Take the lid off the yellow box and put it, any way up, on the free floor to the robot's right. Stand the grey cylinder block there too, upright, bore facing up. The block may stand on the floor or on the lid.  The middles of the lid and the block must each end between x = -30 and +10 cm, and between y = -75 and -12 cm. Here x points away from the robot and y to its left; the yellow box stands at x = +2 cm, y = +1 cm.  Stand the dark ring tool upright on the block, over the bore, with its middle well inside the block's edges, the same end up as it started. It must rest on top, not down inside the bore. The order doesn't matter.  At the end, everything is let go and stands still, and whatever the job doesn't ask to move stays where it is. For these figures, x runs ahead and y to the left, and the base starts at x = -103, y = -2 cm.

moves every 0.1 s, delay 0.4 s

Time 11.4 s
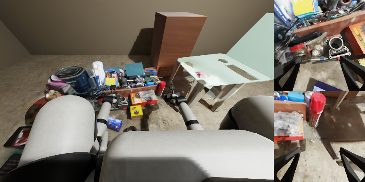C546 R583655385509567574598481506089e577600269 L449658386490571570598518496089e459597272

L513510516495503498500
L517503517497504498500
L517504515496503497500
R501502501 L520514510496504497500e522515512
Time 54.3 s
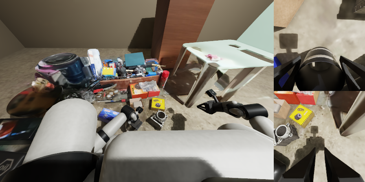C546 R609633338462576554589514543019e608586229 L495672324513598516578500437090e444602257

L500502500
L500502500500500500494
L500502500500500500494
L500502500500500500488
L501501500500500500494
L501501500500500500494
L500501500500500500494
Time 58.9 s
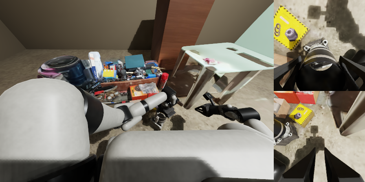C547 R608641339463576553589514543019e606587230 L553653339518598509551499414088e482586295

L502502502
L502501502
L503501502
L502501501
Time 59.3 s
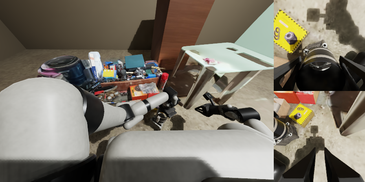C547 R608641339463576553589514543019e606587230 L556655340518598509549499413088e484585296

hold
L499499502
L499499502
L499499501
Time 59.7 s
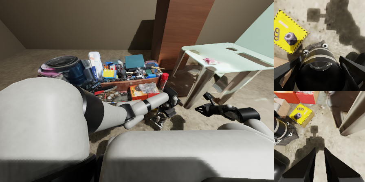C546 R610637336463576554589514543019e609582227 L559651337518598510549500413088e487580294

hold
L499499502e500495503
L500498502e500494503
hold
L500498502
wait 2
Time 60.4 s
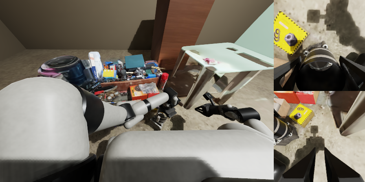C546 R610637336463576554589514543019e609582227 L559651338518598510548500413088e487580294

hold
L498499501500500501514
hold
hold
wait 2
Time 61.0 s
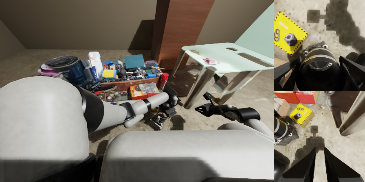C546 R610637336463576554589514543019e609582227 L559651338518598510548500413088e487579294

L501498500
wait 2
L504496502
L507494504
L512486506501500498500
L515480507502500497500
L511471506503500495500
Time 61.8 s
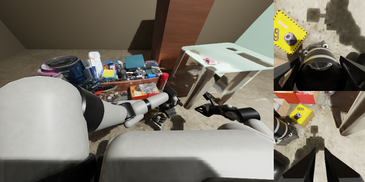C546 R610637336463576554589514543019e609582227 L559652337518598509549500413089e488579295

L509462505504500493500
L503468504503500494500
L496482502502499497500
L495492501
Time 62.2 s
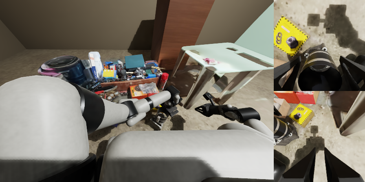C546 R610637336463576554589514543019e609582227 L563647339520597511548500412089e489577295

L498496501
L498500499
L498500499
L498500499
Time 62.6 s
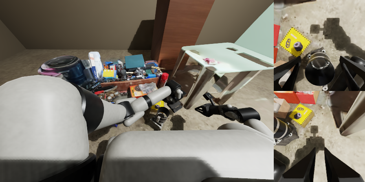C546 R610637336463576554589514543019e609582227 L565636341527595515548500412089e487578295

hold
hold
hold
hold
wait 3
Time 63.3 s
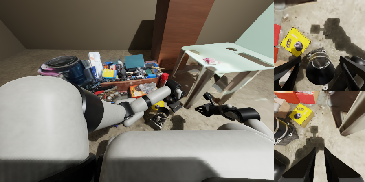C546 R610637336463576554589514543019e609582227 L565636341528595516548500412089e486579295

hold
hold
hold
hold
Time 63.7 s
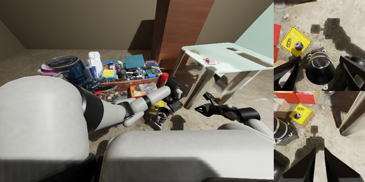C546 R610637336463576554589514543019e609582227 L565636341527595516548500413089e486579295

hold
hold
hold
hold
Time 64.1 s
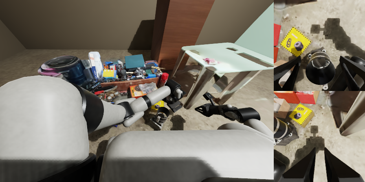C546 R610637336463576554589514543019e609582227 L565636341527595516548500413089e486579295

hold
hold
hold
hold
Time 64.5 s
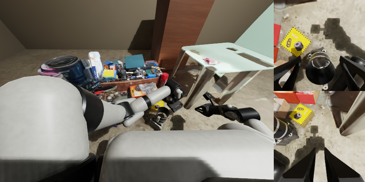C546 R610637336463576554589514543019e609582227 L565636341527595516548500413089e486579295

done
